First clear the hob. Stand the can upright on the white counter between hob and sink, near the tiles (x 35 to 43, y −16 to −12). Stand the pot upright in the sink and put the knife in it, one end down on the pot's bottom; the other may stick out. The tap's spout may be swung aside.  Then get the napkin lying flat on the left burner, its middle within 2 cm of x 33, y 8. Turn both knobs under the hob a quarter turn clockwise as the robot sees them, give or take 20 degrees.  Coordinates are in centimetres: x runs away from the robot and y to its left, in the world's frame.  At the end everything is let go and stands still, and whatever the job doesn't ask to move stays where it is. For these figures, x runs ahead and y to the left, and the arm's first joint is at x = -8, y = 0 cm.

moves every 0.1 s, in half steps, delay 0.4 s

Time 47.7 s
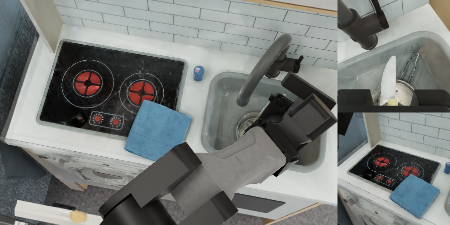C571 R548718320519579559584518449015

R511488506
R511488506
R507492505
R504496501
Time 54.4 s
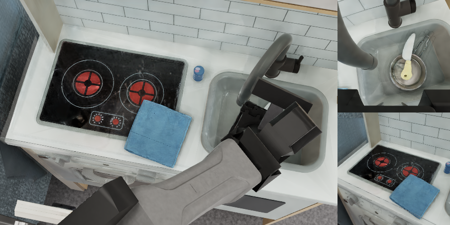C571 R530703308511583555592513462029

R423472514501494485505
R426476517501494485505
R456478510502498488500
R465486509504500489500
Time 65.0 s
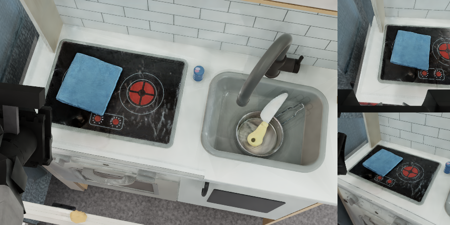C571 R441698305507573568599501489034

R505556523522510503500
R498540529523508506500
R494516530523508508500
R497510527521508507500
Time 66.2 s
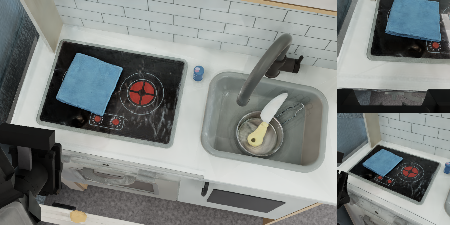C571 R442722301512571570599498485034

R511502499506506500500
R513500498506506500500
R514502496504506499500
R515502494504506499500
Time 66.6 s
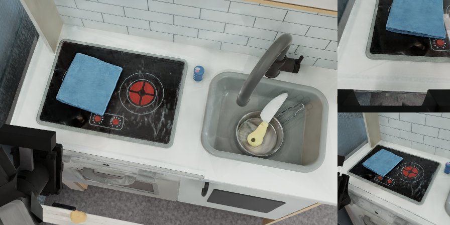C571 R441725302511570570599499485034

R515504493504506499500
R515504494503506497500
R509500499503506499500
R503498503
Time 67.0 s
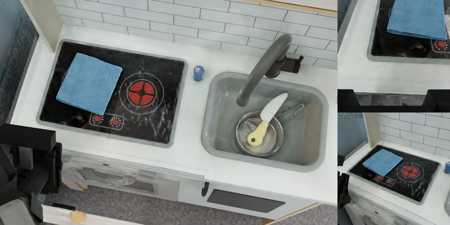C571 R441724302511569571599500485034

hold
hold
hold
hold
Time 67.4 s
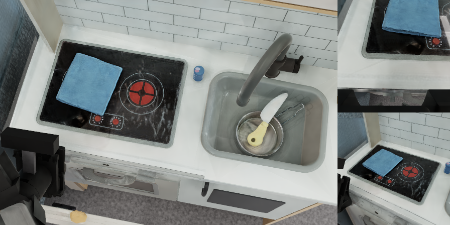C571 R443725301513569572599499483034

hold
R509502503
R519504507
R526504505
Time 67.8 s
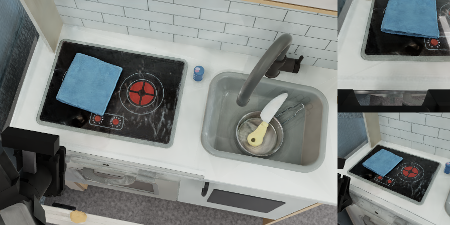C571 R443725302514568572598499482034

R522504499498492499500
R515504493498488499500
R523502489497490497500
R529504489493492495500
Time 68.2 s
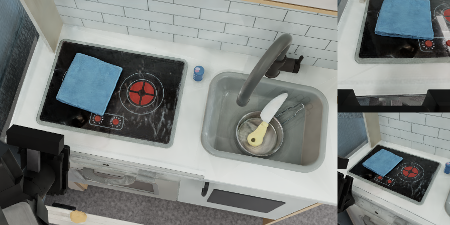C571 R446725303517568572597500477034

R534504486492494493500
R534508486491496489500
R537510485493498485500
R539512486493500483500
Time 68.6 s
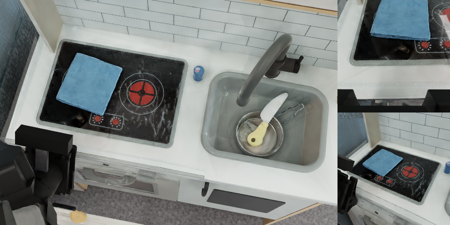C571 R447725303511568573598505481034

R539514486493500483500
R543516487493502483500
R545518486491502482500
R548518485489504482500
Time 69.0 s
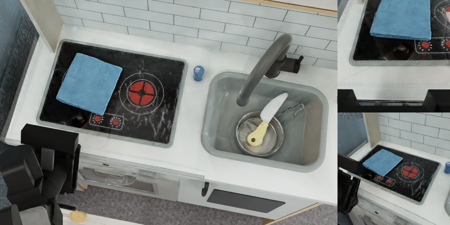C571 R447725303507569573598508484034

R553520482488506479500
R556520479488508479500
R558520478487508476500
R558518478487508476500
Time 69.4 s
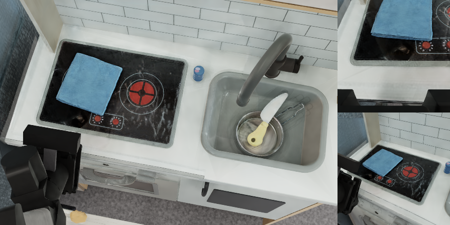C571 R447725303503568573599510486034

R558518478488510475500
R557518477488510473500
R557518477488510473500
R558518478488510473500
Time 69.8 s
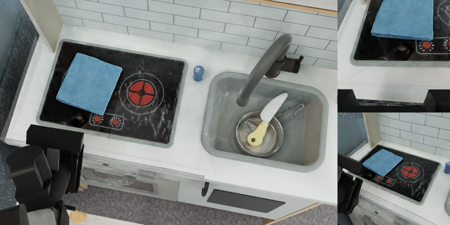C571 R447725303501568573598512487035

R558518478488510473500
R557518477488510473500
R557518477489512471500
R558518478489512471500
R539514480491512471500
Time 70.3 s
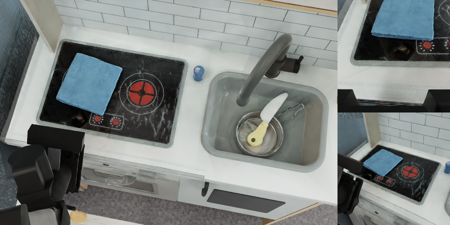C571 R447725303500569573598513488035

R526510481493512472500
R515508482493512472500
R508508484493512477500
R501508485491508482500
R498506489491506489500
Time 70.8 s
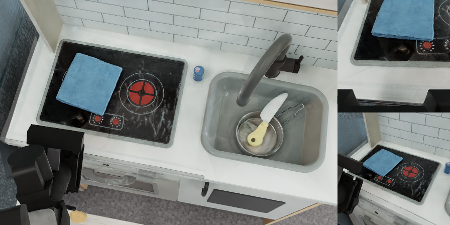C571 R447725303503568573599510487035

R491502497494504492500
R487498500498502495500
R483498500
R484498503
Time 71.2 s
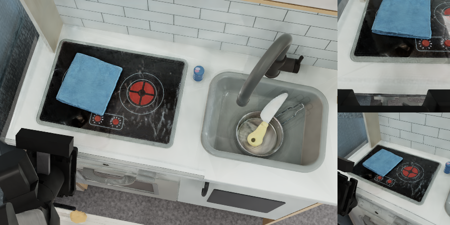C571 R447726302510568573599502484034

R483498507
R485498506
R490500505
R493500502
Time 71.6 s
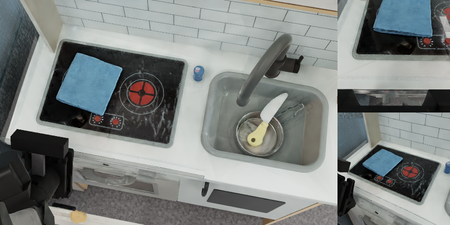C571 R446726301513567573598501482034

R493500502
R493500502
R492498504
R493498502
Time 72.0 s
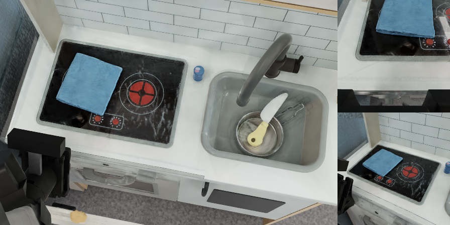C571 R445725302513567573598501482034

R496500501
hold
hold
hold
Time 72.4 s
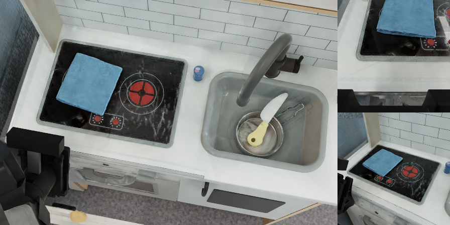C571 R444725302513568572598500482034

hold
hold
hold
R506500502
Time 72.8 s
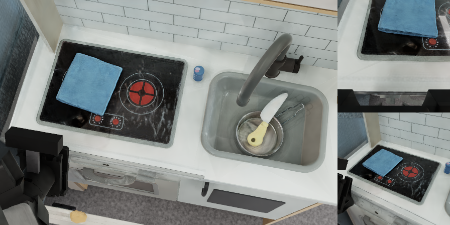C571 R444726302513569572598499482034

R512500502
R519500500
R526498498
R527498495
R527498490
R525498490500494500500
R530500487
R530502487
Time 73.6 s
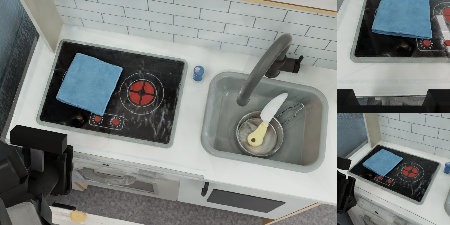C571 R447726302515569571598499480034

R532506488499500496500
R531508490
R529510489
R529510491500500494500
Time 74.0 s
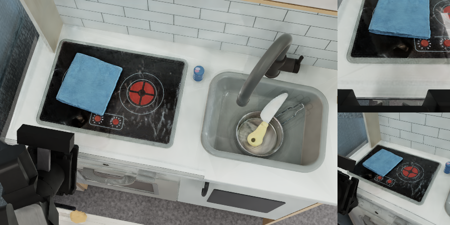C571 R448726302511570571598502483034

R529510491498500493500
R531510490498500493500
R534508488498502493500
R532506486500502494500
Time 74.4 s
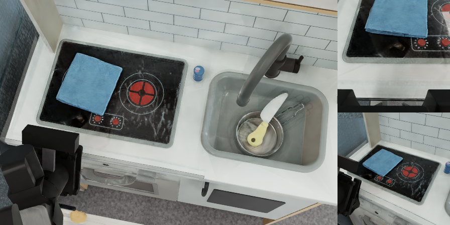C571 R449726302510570570598502483034

R531506485
R524504485
R517502489
R511500493
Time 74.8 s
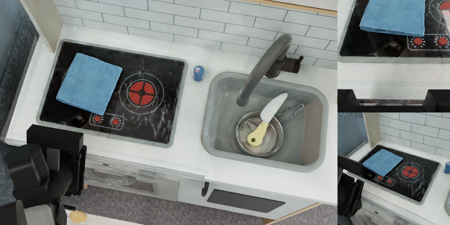C571 R452727302511571569598502482034

R508500494
R509500493
R509500493
R508500494
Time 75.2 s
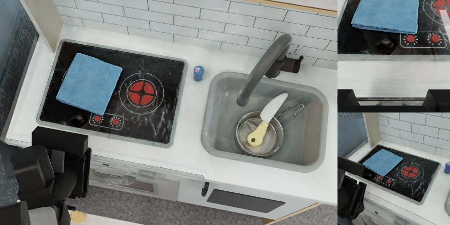C571 R454728301513572568598500482034

R504498499
R501496504
R499496504
hold
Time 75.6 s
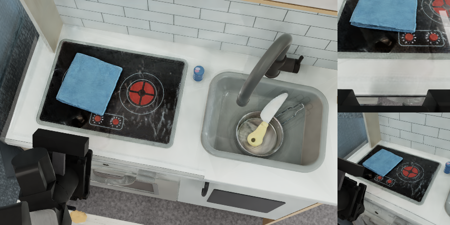C571 R454728300513572569598499482034

hold
hold
R515484493493500502500
R532466486488500504500
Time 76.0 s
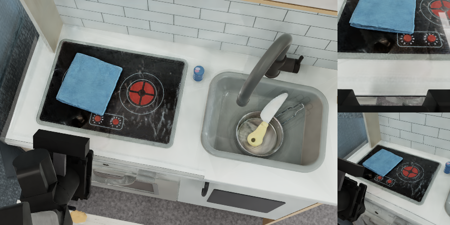C571 R455728300513571570598499482034

R550460479485498507506
R551470469478492507506
R550490460477486511506
R548500459480484514500
R546502465487482519500
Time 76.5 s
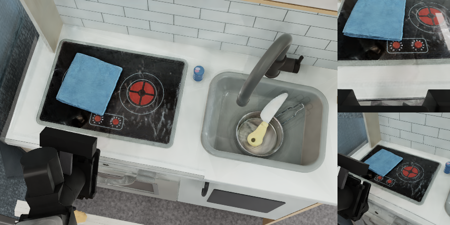C571 R460723301516569571598501478035

R543500475493480521500
R541492485499478521500
R537486496504476520500
R518490502502476518500
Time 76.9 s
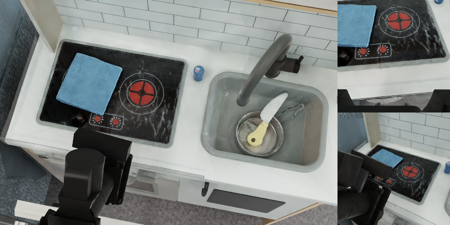C571 R475720295516574566596504473041

R509502505505478517506
R502512505507482517506
R508514507509486518500
R511500517511490510500
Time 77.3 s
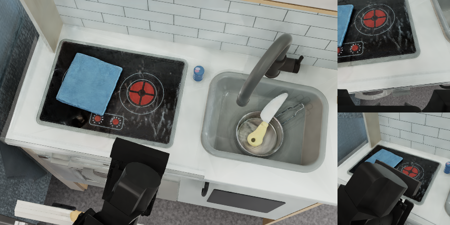C571 R486719292510574567596511473041

R508494530514490503500
R504492537515490499500
R503500535515494499500
R500504530513496500500
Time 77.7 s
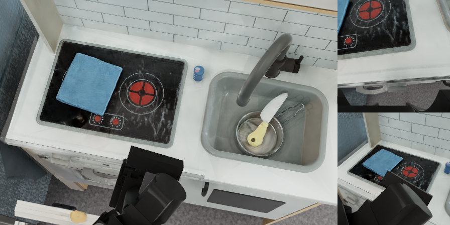C571 R485723289500575566595521477047

R496508524512498502500
R487512519509498505500
R485510514506498506500
R485504512506498506500
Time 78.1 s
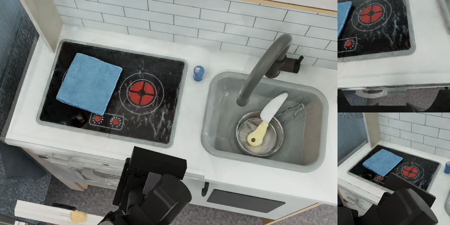C571 R487723292500571571596520480047

R488500511504498506500
R487502508502498507500
R483504505501498509500
R483506505501498509500
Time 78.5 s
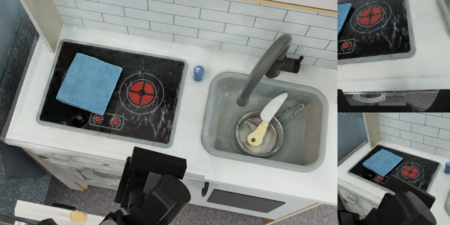C571 R487725294501569573596519480047

R486504504499498508500
R489502502
R495500502
hold
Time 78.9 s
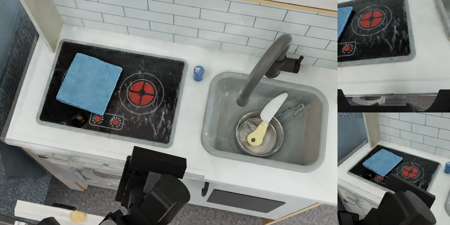C571 R487725294500568573596520481047

hold
hold
R499506504
R497512508
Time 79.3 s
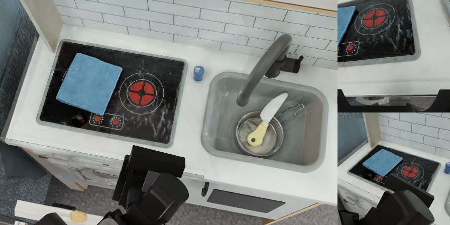C571 R486725295498568574596522482047

R499514510
R507510511
R507506511505502493500
R502508511505500493500
R498508512505500493500
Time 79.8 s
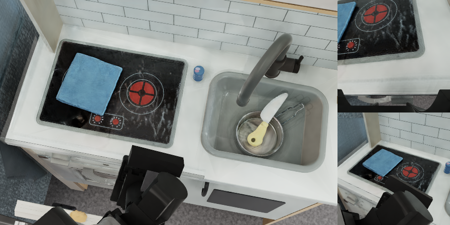C571 R484727295496569572595524482047

R494508511506500494500
R495502509506500496500
R491500507
R488502504
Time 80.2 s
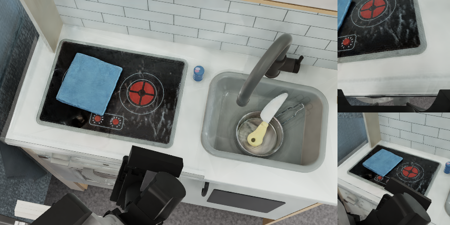C571 R484730295497570572595524481047

R485502506
R483502507
R482500504
R480500504
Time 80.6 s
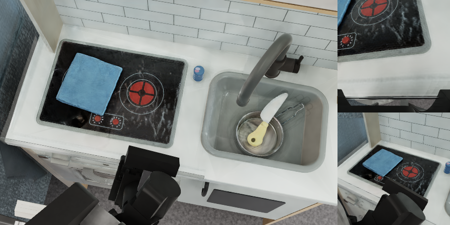C571 R483731295499569572596522481047

R478498501502498505500
R478498501502496505500
R478498501502496505500
R478498501502494507500
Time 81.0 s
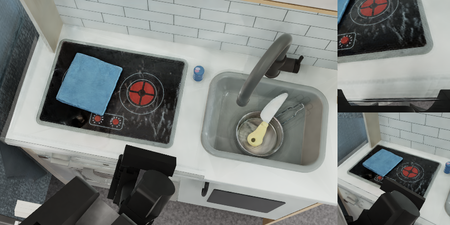C571 R483731296502569572596519480047

R478498501504494508500
R478498501504494508500
R478498501504494508500
R478498501502494507500
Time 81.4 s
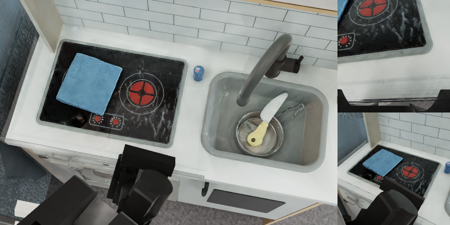C571 R483731296503569572596519479047

R503496492502494507500
R526494486502494507500
R534474480497494503506
R542456476489492494507
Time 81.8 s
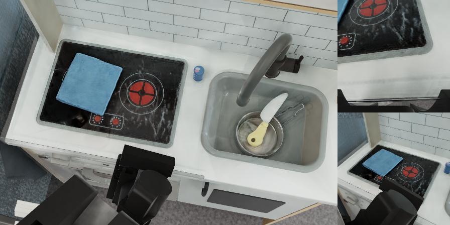C571 R483731296503569573596518479048

R542438483487494483506
R538436483484496480500
R527444471477500481500
R523450464472504484500
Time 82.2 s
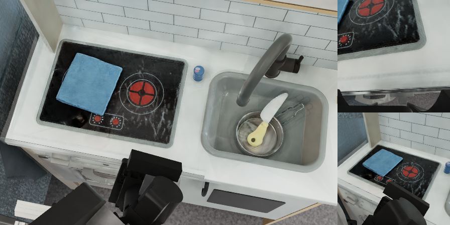C571 R484729294498568573595524480052

R528448463469506479500
R533444465470506477500
R536440464471508475505
R538436464471508473505
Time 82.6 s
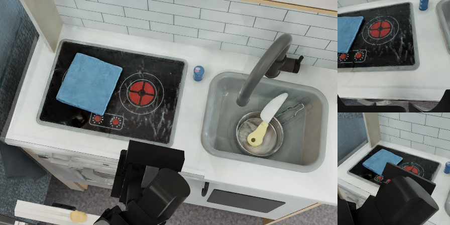C571 R487716295499568573597517485055

R533456465476508477500
R533476467479508480500
R530494468482508485500
R530496474486508485500
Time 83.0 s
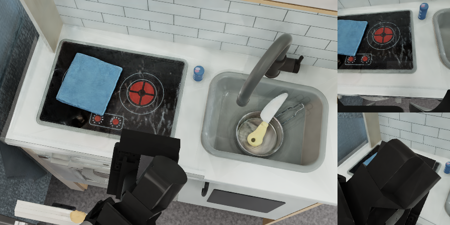C571 R487706295503573569598510485060

R534490482489508483500
R537488485491508482500
R535486491493506483500
R529486495498504487500
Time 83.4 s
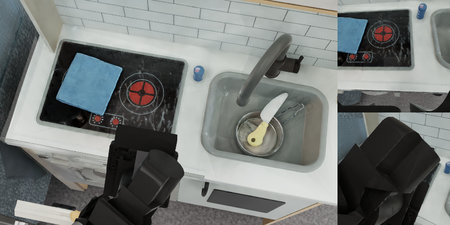C571 R487705292503576565598509485060

R520490496499504491500
R510496495
R503500497
hold
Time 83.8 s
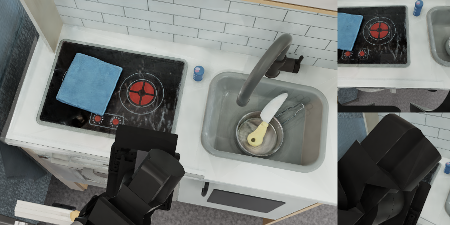C571 R490704291508578562599503483060

hold
hold
hold
hold
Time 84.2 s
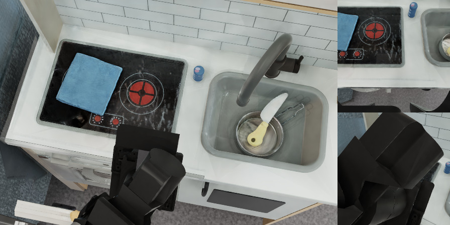C571 R491703290511578561598500482060

hold
hold
hold
hold
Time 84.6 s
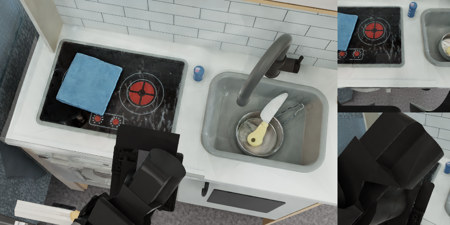C571 R491703290511578561598500482060

hold
hold
hold
hold
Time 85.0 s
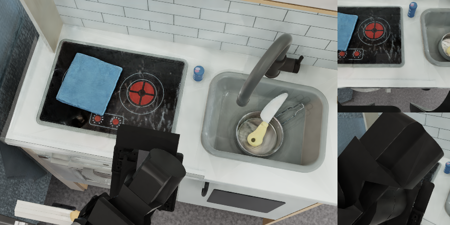C571 R491703290511578561598500482060

done
